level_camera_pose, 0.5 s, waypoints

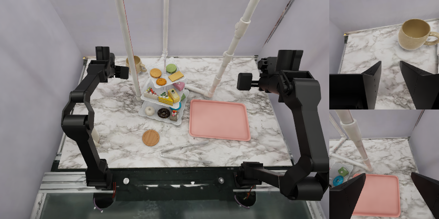R 360 543 439, 2 71 70, 100 -1 -3, 84. L -271 708 634, -7 73 68, 99 13 -4, 34. Camera 850, 0 87 49, 100 0 0
R590636360502571570600499497084 L432677408493573568599513496034

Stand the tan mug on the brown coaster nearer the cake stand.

R590636360503571570600499497086 L445683439497563578597521487034
